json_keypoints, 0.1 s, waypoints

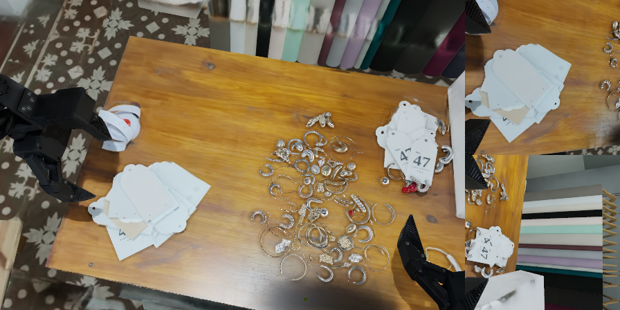R 378 -228 155, 95 13 -27, 14 -99 0, 103. L 402 323 91, -2 -42 -91, -100 1 2, 103. Camera 150 65 786, 41 5 -91, 12 -99 0
{"right": {"points": [263.5, -244.6, 187.9, 369.2, -167.6, 155.0, 386.4, -289.4, 155.3]}, "left": {"points": [404.6, 374.1, 200.1, 340.3, 324.0, 92.7, 463.3, 322.4, 90.3]}}

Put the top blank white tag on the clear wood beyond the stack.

{"left": {"points": [419.2, 349.2, 195.8, 348.3, 322.7, 84.2, 468.7, 297.6, 81.5]}}
